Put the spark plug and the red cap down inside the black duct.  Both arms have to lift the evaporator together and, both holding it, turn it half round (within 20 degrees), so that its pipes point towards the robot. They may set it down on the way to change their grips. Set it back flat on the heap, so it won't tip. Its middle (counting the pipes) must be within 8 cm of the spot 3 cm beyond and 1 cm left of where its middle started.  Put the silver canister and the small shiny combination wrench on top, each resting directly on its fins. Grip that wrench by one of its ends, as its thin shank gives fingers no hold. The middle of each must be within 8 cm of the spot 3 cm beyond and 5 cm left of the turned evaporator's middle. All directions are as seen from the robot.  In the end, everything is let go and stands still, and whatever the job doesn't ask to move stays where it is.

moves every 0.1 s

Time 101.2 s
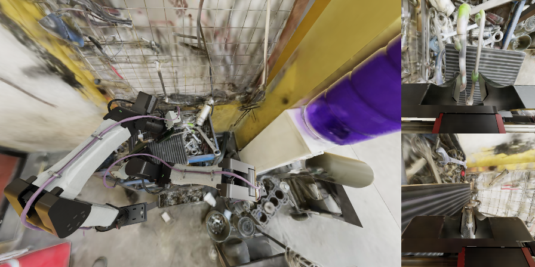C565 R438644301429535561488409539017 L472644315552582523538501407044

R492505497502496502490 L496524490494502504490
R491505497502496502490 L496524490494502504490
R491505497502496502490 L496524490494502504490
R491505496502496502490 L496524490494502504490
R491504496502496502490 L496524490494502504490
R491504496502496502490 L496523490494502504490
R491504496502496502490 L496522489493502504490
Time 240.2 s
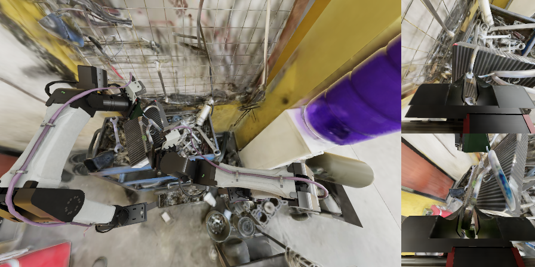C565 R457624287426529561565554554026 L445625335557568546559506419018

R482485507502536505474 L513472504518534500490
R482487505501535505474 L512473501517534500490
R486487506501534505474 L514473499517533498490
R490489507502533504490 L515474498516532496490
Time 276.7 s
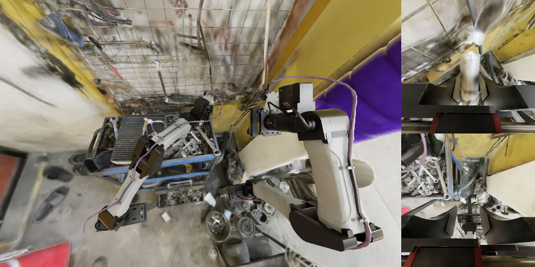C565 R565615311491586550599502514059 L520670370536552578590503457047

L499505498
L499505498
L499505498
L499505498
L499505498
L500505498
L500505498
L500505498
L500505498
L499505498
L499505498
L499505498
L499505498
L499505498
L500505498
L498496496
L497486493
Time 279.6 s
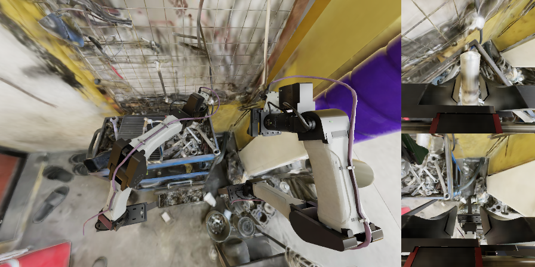C565 R565615311491586550599502514059 L509657356533563570590503456047

L470424495508494494490
L476433495507495495490
L468431490506494495490
L477433496508495494490
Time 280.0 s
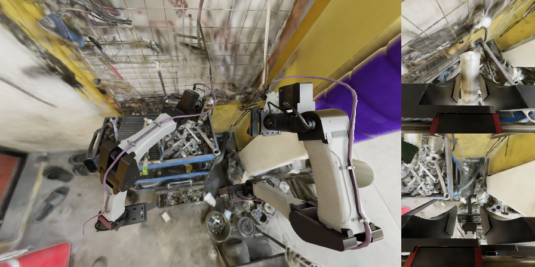C565 R565615311491586550599502514059 L502650354530564570591503459047

L472433492507494494490
L467432490507494495490
L470436489506494495490
L466434488506494495490
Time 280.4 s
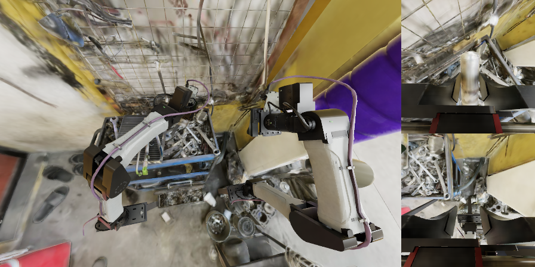C565 R565614311491586550599502514059 L494644352527566571593502463047

L464432487506494495490
L459434483505493496490
L467439485505494496490
L466440484505495496490
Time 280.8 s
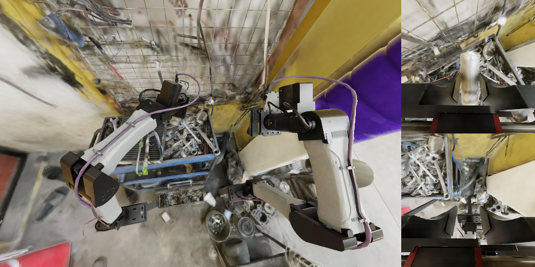C565 R565614311491586550599502514059 L483637349523567571595502468047

L465442482504495496490
L460441479504494496490
L466444482505495496490
L465446480504495497490
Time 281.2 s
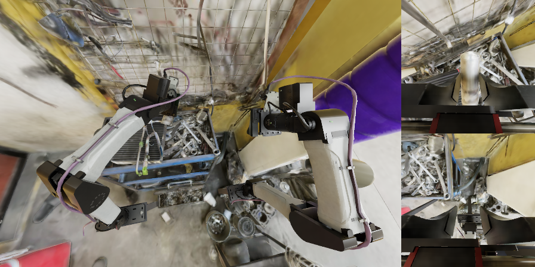C565 R565614311491586550599502514059 L473630346519568570596502473047

L464449478503495497490
L459451474502494498490
L465452478504495497490
L464454476504494498490
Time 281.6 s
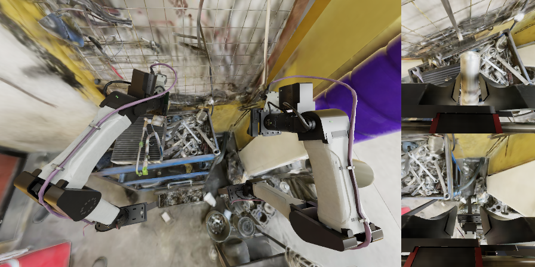C565 R565614311491586550599502514059 L463626342514571569598501479047

L463460473503494498490
L459466469501493499490
L465469473502494499490
L465472472502493499490
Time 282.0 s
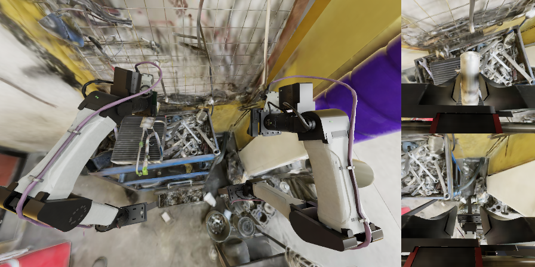C565 R565614311491586550599502514059 L452624336509574566599501485047

L465475471502493499490
L460479468501492500490
L467477473502493499490
L468480473502493500490
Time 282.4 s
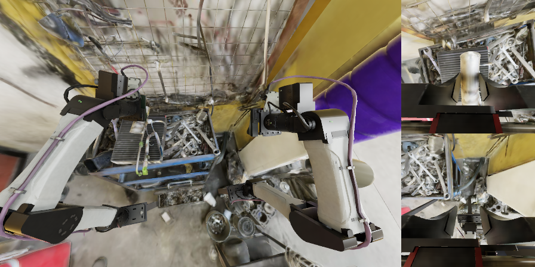C565 R565614311491586550599502514059 L441625330503577563600502493047

L468484472502493500490
L465489470500492500490
L472485475502494500490
L480489481503496500490
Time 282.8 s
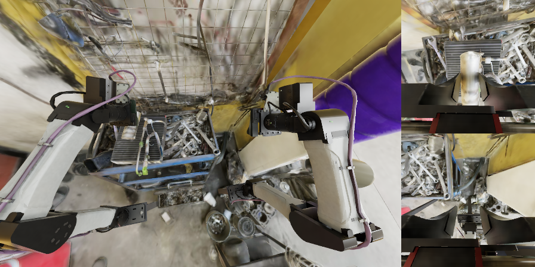C565 R565614311491586550599502514059 L432628325498581559600502501047

L487493484504498500490
L489495486505498500490
L490489492507498500490
L493484498510499500490
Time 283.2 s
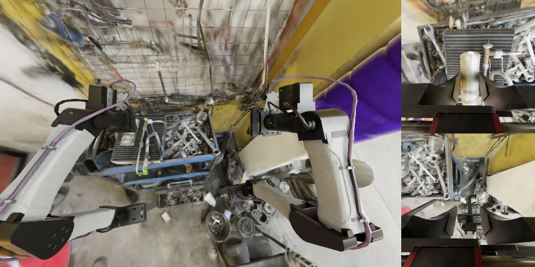C565 R565614311491586550599502514059 L429636320496584554600503503047

L496480501511500500490
L497480502511500500490
L497481502511500500490
L496481502511500500490
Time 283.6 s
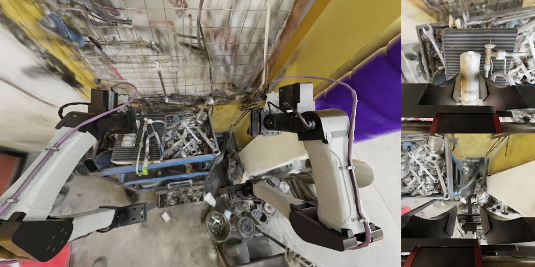C565 R565614311491586550599502514059 L429639320496584554600502504047

L496481501510500500490
L496480502510500500490
L497477502510500500490
L497475501510500500490
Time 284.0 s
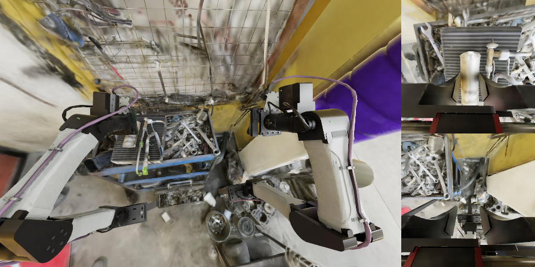C565 R565614311491586550599502514059 L428642320496584554600502504047

L497473501510500500490
L497472501510500500490
L497473501510500500490
L497473501510500500490
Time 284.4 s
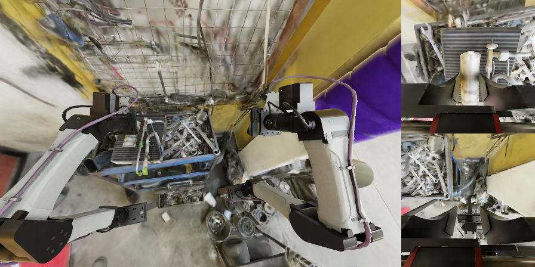C565 R565614311491586550599502514059 L428641320496583555600502504047

L497473500509500500490
L497473500509500500490
L497473500509500500490
L497473500509500500490
L497473500509500500490
L497473500509500500490
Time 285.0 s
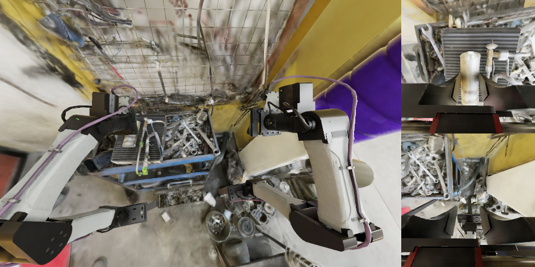C565 R565614311491586550599502514059 L428640320496583556600502504047

L498475500509500500490
L499482501506501500490
L499490502504501500490
L499497503
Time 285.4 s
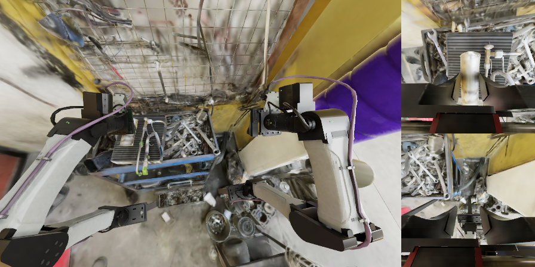C565 R565614311491586550599502514059 L428635319496579561600502504047

L500497503
L501497503
L501497503
L501497503
L501497503
L501497503
L501498503
